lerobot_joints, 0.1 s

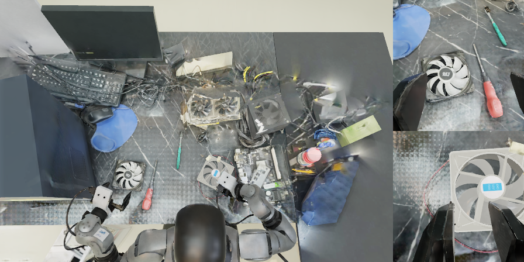R joints -10 -42 14 -53 19 76 36, 194 -80 83, 30 56 -78, 87 -49 -2, 32. L joints 21 40 74 -49 -14 73 -81, 159 284 193, 75 -30 -59, -35 -94 2, 80. Camera 76 27 1081, 32 -1 -95, 1 -100 1
{"right_j1.pos": -10.1, "right_j2.pos": -41.9, "right_j3.pos": 13.6, "right_j4.pos": -52.7, "right_j5.pos": 18.7, "right_j6.pos": 75.7, "right_j7.pos": 36.2, "right_grip.pos": 40, "left_j1.pos": 21.5, "left_j2.pos": 39.8, "left_j3.pos": 73.9, "left_j4.pos": -49.4, "left_j5.pos": -14.4, "left_j6.pos": 73.3, "left_j7.pos": -81.3, "left_grip.pos": 100}

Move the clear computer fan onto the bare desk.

{"right_j1.pos": -13.1, "right_j2.pos": -41.1, "right_j3.pos": 19.7, "right_j4.pos": -51.7, "right_j5.pos": 18.5, "right_j6.pos": 76.5, "right_j7.pos": 32.3, "right_grip.pos": 38, "left_j1.pos": 21.5, "left_j2.pos": 39.8, "left_j3.pos": 73.9, "left_j4.pos": -49.4, "left_j5.pos": -14.4, "left_j6.pos": 73.3, "left_j7.pos": -81.3, "left_grip.pos": 100}
